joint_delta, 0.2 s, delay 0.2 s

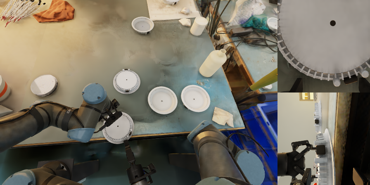R joints 40 -125 -132 -90 23 258, 134 48 7, 96 26 -11, -10 -3 -99, 68. L joints -110 -92 -142 -34 91 122, 285 140 8, 0 0 -100, -61 79 0, 87. Camera 82 22 731, 41 -8 -91, -8 -100 5

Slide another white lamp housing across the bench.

R500500500500500500499 L483508499492500483499
